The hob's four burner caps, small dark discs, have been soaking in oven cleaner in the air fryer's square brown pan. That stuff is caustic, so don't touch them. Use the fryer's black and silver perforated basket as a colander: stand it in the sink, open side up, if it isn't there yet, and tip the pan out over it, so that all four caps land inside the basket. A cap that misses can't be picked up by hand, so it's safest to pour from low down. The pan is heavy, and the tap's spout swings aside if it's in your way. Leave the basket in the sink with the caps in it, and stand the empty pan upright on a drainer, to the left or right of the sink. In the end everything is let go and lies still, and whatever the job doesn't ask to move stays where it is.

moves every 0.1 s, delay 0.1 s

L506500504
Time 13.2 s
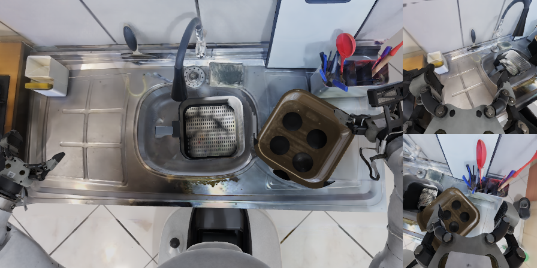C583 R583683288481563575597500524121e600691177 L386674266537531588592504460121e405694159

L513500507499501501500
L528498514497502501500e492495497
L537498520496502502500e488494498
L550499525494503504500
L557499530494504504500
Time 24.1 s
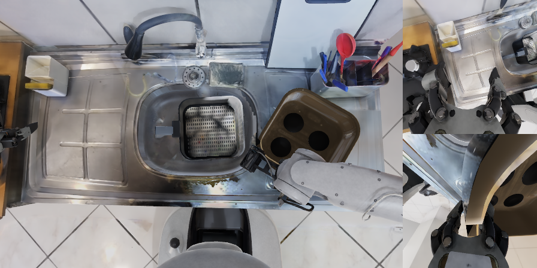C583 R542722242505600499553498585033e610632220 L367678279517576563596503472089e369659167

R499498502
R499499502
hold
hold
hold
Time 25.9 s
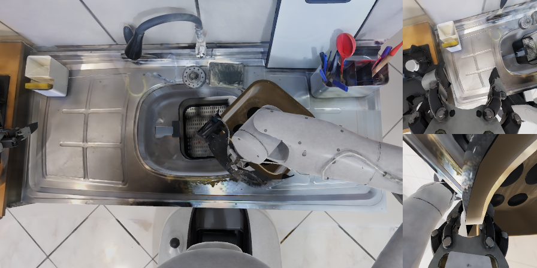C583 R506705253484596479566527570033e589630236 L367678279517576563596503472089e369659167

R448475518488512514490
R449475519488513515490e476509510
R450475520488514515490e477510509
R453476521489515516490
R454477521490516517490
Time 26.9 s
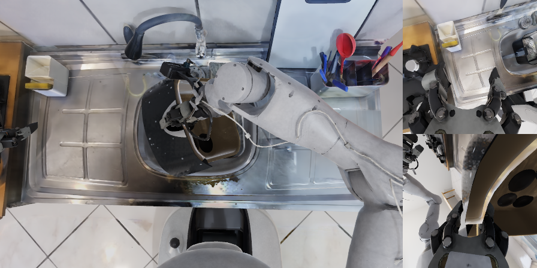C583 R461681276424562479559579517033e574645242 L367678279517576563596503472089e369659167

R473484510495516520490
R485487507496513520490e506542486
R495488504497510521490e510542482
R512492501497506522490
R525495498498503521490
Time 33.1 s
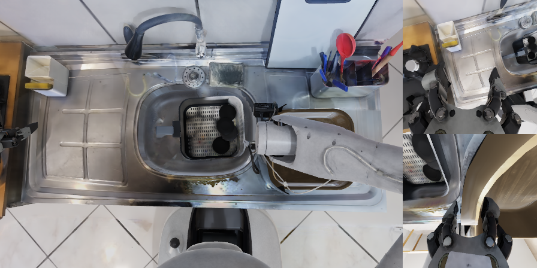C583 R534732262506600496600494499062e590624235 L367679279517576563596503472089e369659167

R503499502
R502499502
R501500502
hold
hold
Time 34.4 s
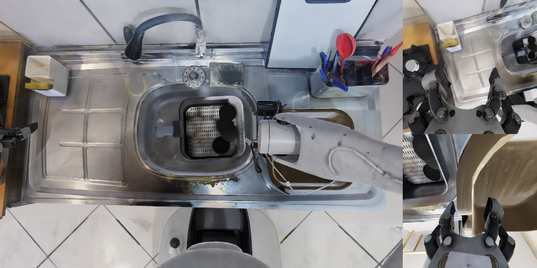C583 R536726262506600496600494498070e591619233 L367679279517576563596503472089e369659167

R505447500501499499519
R509446496502499500522
R513447493502500500512
R515455492501500500507e506461469
R515462492e503464470
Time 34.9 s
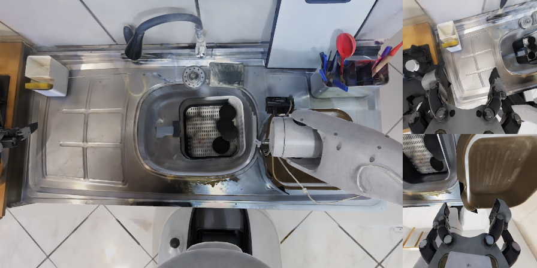C583 R539702259506600496600494498098e593601224 L367679279517576563596503472089e369659167

R513474493
R508482495
R504492497e497487490
R501496500e495490495
hold
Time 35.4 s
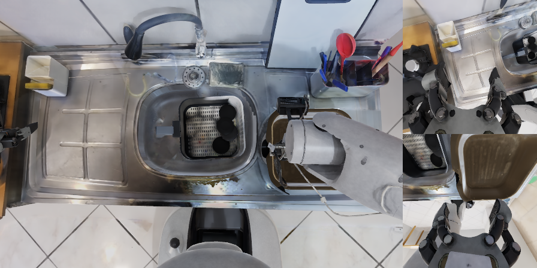C583 R544692257506600496600494498099e594591215 L367679279517576563596503472089e369659167

hold
hold
hold
hold
hold
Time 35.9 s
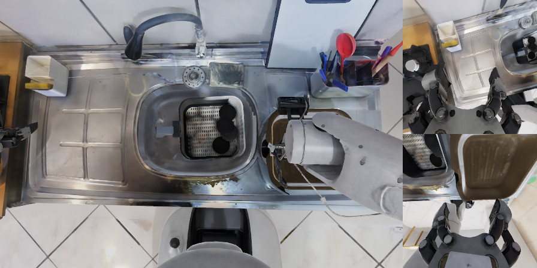C583 R544692257506600496600494498099e594590215 L367679279517576563596503472089e369659167

hold
hold
hold
hold
hold
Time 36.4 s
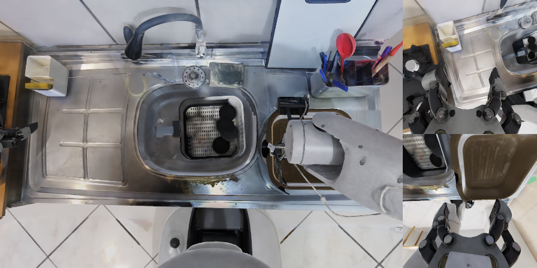C583 R544692257506600496600494499099e593590215 L367679279517576563596503472089e369659167

hold
hold
hold
hold
hold
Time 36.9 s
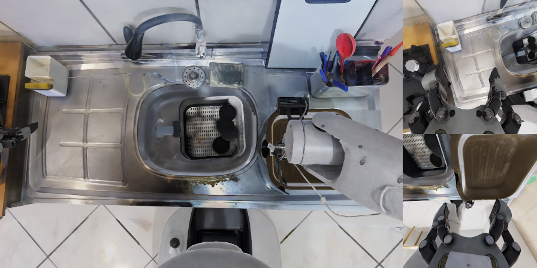C583 R544692257506600496600494499099e593590215 L367679279517576563596503472089e369659167

done
